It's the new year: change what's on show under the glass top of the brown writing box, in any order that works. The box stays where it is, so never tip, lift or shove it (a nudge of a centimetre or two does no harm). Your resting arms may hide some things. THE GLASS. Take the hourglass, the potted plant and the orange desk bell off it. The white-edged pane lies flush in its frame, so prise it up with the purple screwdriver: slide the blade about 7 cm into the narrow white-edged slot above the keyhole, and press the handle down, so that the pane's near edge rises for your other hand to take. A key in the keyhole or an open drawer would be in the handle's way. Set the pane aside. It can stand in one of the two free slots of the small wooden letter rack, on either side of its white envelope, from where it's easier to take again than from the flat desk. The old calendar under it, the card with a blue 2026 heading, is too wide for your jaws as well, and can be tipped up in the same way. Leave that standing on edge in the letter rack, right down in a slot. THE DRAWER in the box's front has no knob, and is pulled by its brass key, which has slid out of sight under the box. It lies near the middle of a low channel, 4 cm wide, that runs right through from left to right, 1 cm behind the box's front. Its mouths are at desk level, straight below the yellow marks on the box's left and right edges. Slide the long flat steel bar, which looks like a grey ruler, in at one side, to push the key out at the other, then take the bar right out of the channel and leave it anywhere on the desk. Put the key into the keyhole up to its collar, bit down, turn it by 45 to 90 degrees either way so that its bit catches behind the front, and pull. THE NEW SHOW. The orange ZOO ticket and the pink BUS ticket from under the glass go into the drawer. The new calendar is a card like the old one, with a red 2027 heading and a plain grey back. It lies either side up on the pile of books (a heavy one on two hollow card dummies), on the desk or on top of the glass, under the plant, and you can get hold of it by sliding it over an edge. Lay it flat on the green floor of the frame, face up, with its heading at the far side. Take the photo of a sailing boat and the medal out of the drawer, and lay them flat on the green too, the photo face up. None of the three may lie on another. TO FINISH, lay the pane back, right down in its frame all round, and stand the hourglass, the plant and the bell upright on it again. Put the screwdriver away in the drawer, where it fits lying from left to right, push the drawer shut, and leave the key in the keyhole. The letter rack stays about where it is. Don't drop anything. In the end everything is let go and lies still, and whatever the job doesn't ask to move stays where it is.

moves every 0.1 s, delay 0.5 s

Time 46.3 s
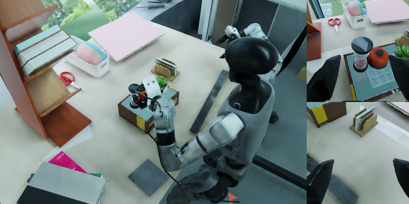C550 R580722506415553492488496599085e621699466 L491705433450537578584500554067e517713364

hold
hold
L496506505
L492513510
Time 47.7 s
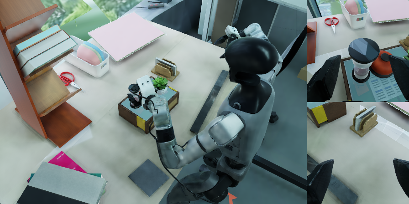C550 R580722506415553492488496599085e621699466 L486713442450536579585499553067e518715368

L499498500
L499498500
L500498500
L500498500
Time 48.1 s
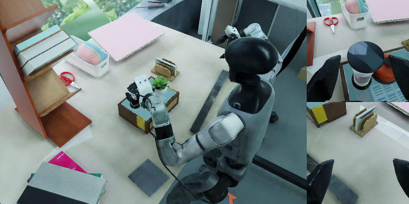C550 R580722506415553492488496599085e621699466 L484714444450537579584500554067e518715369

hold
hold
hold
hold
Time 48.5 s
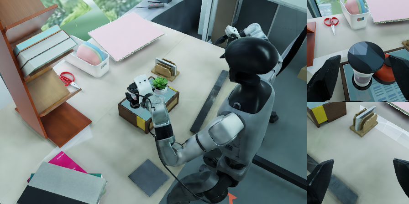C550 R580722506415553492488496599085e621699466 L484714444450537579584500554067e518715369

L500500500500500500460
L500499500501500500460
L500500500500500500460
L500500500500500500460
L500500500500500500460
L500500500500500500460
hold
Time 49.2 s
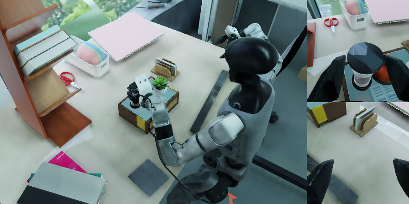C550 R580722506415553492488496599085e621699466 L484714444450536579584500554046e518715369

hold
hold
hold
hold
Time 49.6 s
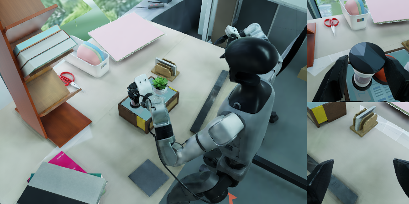C550 R580722506416553492488496599085e621699466 L484714444450536579584500554046e518715370

hold
L499489499
L499479499
L485483487500495499490
L470495474499490498490
L453510462499484497490
L447518458500483497490
L444526457501481499490
L445528458502482500490
L451527462502483501490
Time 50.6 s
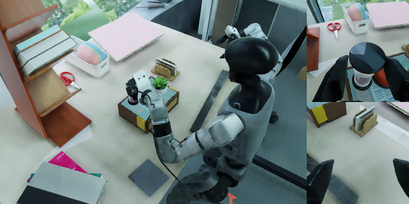C550 R580722506416553492488496599085e621699466 L480708441447535577583501556046e516712370

L456526464500485502490
L466525471500488502490
L473526475499490502490
L485526486500494501490
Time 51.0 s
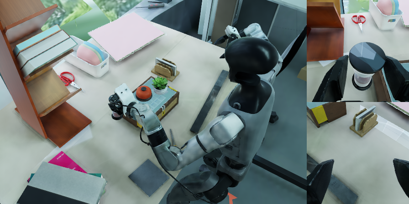C550 R580722506416553492488496599085e621699466 L463715427434538565570499572046e517712363

L493524494
L499521499
L500517499
L500511499
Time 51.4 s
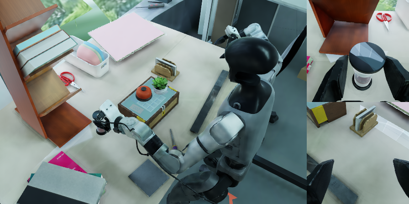C550 R580722506416553492488496599085e621699466 L448724416423536552556499583046e518714362

L501506500
L502506500
L502506500
L502506500
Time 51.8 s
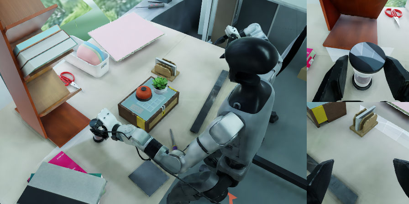C550 R580722506416553492488496599085e621699466 L446733413421536549552499585046e520716363

L502506500
L502506500
L502506499
L502506499
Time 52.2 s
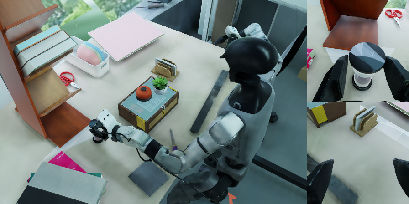C550 R580722506416553492488496599085e622699466 L445733413420534550553499585046e520716363

L502505499
L502505499
L502505499
L502505499
R493499493500501500500 L501504500499500499522
R486497486499502501500 L501504500499500499522
R471493473499503503500 L501504499499500499518
R461491466499504505500 L495486501502500504500
R451493456499504506500e512509487 L501482498503500505500
R446494452499505507500e503512491 L509483494502500503500
R443498447498504505500 L518482490
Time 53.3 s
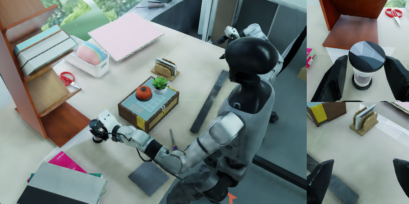C550 R579723505416554493489497599085e623699465 L446735413421537549553500585056e520716363

R443502447496504504500 L523484488
R445503448496505501500 L521479490
R449506450496506499500 L518476492
R456507454496506495500 L513478494
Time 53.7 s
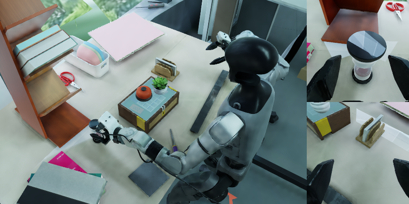C550 R566722494413550497495497600085e627703461 L447735412421537549553501585066e521717361

R462507458497506494500 L510483494
R469506465497505493500 L505490496
R475507468497504493500 L502495497
R482506477499503493500e463504495
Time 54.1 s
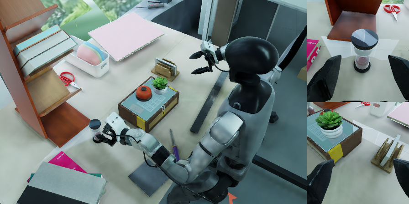C550 R544720477410544502501499600085e619710461 L454730408421537549553501585066e525717354

R486506482500503494500e477498499
R492504489500501496500
R494501489
R497500495
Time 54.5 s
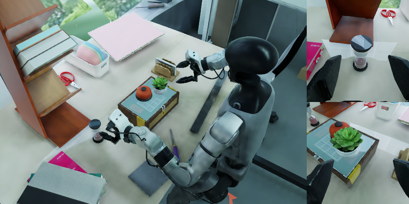C550 R529719463412546507509503600085e600717462 L457725407421536550553500585066e526716352

R497499496
R497499496
R497499497
R498498497
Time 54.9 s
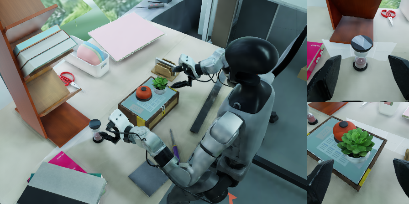C550 R525721458415552510513503599085e591718461 L457724406421536550553500585066e526716352

R499499498
hold
hold
hold
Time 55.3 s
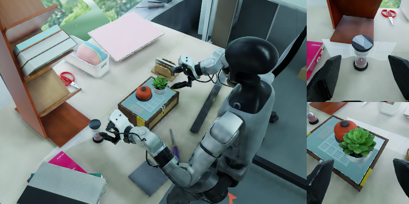C550 R525721457415552509513503599085e591718461 L457724406421536550553500585066e526716351

R495506499
R490512499
R485517502
R484520502e505500501
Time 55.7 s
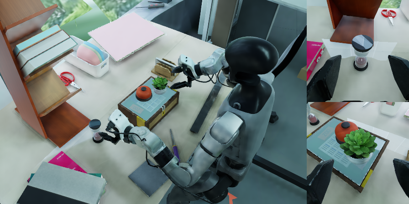C550 R525721457415551509513503599085e590718461 L457724406421536550553500585066e526716351

R484519502e503499501
R485517502
R485513502
R486509503
R486506504
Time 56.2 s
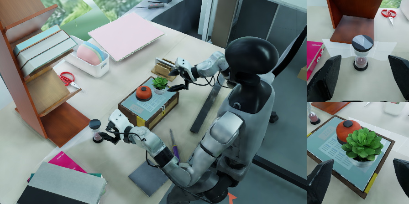C550 R520725456415552508511504599085e590718460 L457724406421536550553500585066e526716351

R487506504
R491503504
R495500503
R498498503
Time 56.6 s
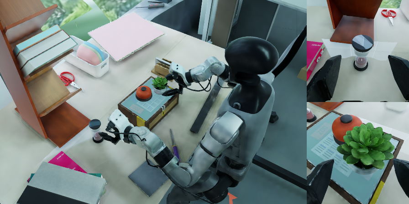C550 R515731456415552508512504599085e590718460 L457724406421536550553500585066e526716351

R499497502
R499497502
R499497502
R499497502
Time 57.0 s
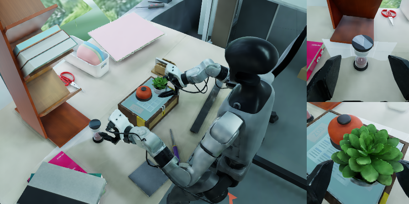C550 R513733457415553508512504599085e588718460 L457724406421536550553500585066e526716351

R499498501
R499498500
hold
hold
hold
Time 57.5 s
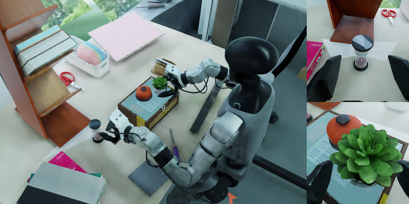C550 R512733457415552509512503599085e588718460 L457724406421536550553500585066e526716351

hold
R500500501499500500460
R500500501499500500460
R500500501499500500460
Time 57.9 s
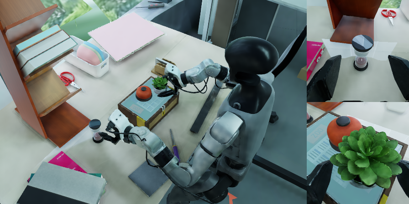C550 R512732457415552509512503599085e588718460 L457724406421536550553500585066e526716351

R500501500500500500460
R501501500500500500460
R501501500500500500460
hold
hold
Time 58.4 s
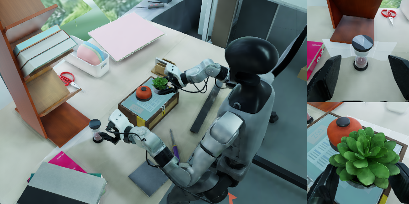C550 R512732457415552509512503599062e588718460 L457724406421536550553500585066e526716351

hold
hold
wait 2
R500490500
R501480502
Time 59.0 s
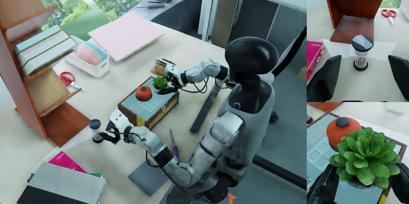C550 R512732457415551509512504599062e588718460 L457724406421536550553500585066e526716351

R508477520499504501490
R515481536498508502490
R524488555498512502490
R527492562497514502490
R529495570498517502490
R529496571498519502490
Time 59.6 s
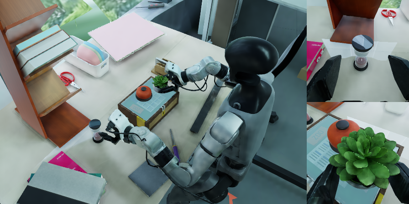C550 R513729458415552509513503599062e588717461 L457724406421536550553500585066e526716351

R530502574500521502490
R530506574500523501490
R528514572501524501490
R527520570501524500490
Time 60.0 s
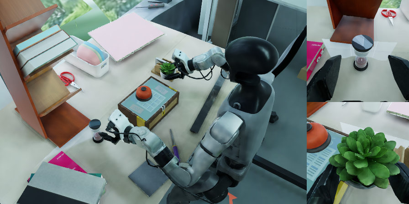C550 R521726476417552520526504596062e595714465 L457724406421536550553500585066e526716351

R524526562502522500490
R520530554502520500490
R512529541502515501490
R510530532502512500490
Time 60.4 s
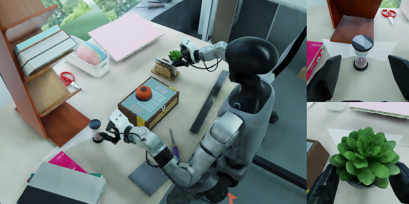C550 R532730501426553541551505586062e601711467 L457724406421536550553500585066e526716351

R506526519502506500490
R504522511502503500490
R501516505
R499512504
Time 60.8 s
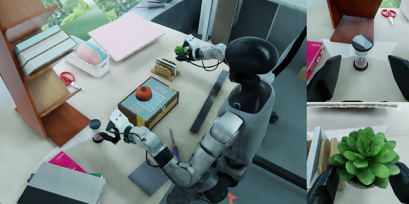C550 R538741519437553557570505571062e598712467 L457724406421536550553500585066e526716351

R498505503
R500503501
R501503499
R501503499
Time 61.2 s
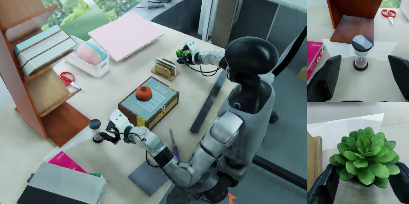C550 R539751523441553561574505567062e594713466 L457724406421536550553500585066e526716351

R501503499
R501503499
R501503499
R501503499
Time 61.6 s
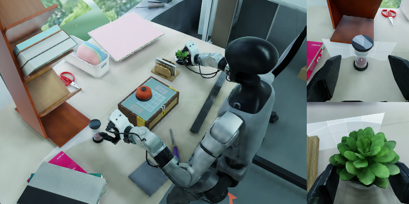C550 R539751524440550562574505567062e593714465 L457724406421536550553500585066e526716351

R501502499
R501502499
R500502499
R500502500
R501502500
R501502500
R501502499
R501502500
R501502499500500499520 L507500507500503500518
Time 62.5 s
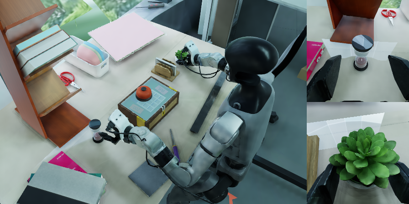C550 R539751524440551562574504567062e593714465 L457724406421536550553500585066e526716351

R501502500500500499520 L514501514500506500518
R500501500500500500516 L527501525500511499510
R497491504503500502500 L537501533500515498500
R501486499503500502500 L547499541500519498500
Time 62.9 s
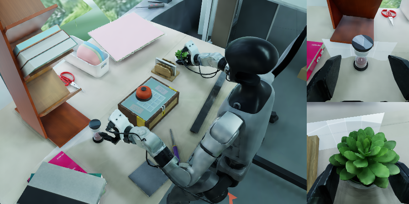C550 R539751524440551562574504568062e593714465 L457724406421536550553500585066e526716351

R506483493 L553499546500522499500
R513481485 L554499548500522499500
R514477482 L553498548501521500500
R512474483 L546499543501518500500
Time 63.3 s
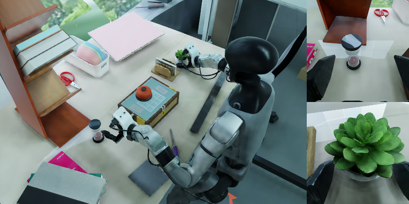C550 R540754523442554561574504567080e594714465 L465724413427536557562500579084e526717352

R508470487500500503500 L542501540500517500500
R507474491 L533501534499513500500
R506479493 L528503529499511500500
R504487497 L521503523499508501500
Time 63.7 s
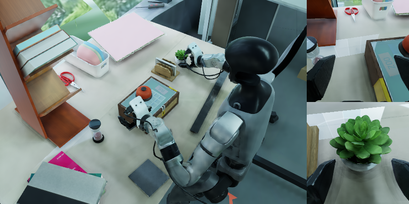C550 R544751520442553562574501568080e600715464 L480723426441536572577500564083e526718354

R503493500 L516503519500506501500
R502497502 L509502511500503500500
R503497502 L504501506
R503498502 L501499503
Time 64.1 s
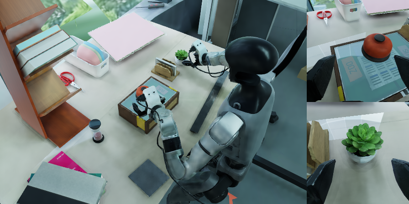C550 R547743515441552562573502568080e607715463 L494722439456535582588499548083e525719360

R502497502 L501499503
R502499501 L502500502
R501499501 L502500502
L501500502
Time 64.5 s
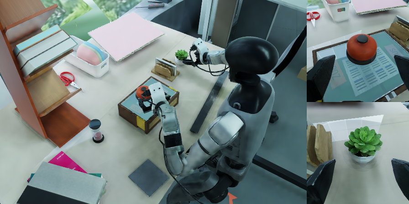C550 R547741514441552561573503568080e608715463 L499723444461536585591499542083e524720363

hold
hold
hold
hold
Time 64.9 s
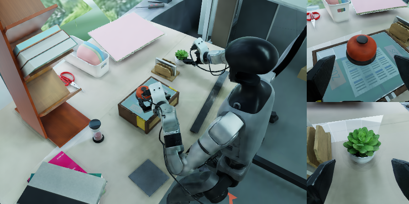C550 R547740515441552562574503568080e608715463 L499723445461536585591499542083e524720363

L497506506
L493513511
L490517515
L489518517
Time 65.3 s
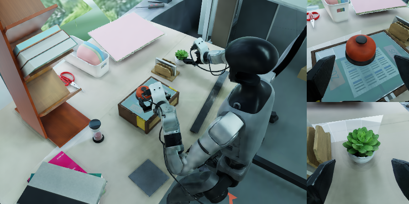C550 R548740515441552562574503568080e608715463 L499723445461536585591499542083e524720364

L490514517
L490511516
L492507515
L493507515
L495504509
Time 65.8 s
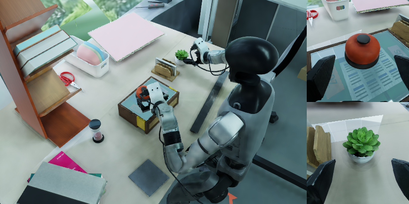C550 R548740515441552562574503568080e608715463 L497728449461536585591499542084e524721366

L498501504
hold
L500497501
L500498501
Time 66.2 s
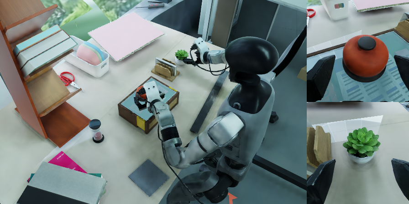C550 R547740515441552562574503568080e608715463 L494732455461536585590499543084e524721371

L500497501
L500498501
hold
hold
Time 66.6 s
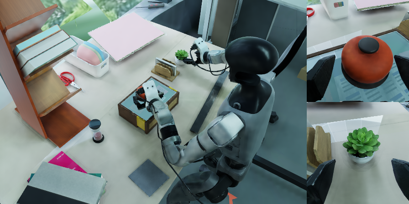C550 R547740515441552562574503568080e608715463 L493733456460536584590499543084e524721373

hold
L500499500500500501460
L500499500500500501460
L500500500500500501460
L500500500500500500460
L500500500500500500460
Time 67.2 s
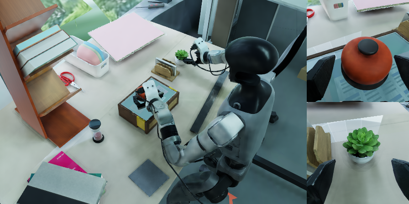C550 R548740515441552562574503568080e608715463 L493733456461536585591499543084e524721373

L500500500500500500460
hold
hold
hold
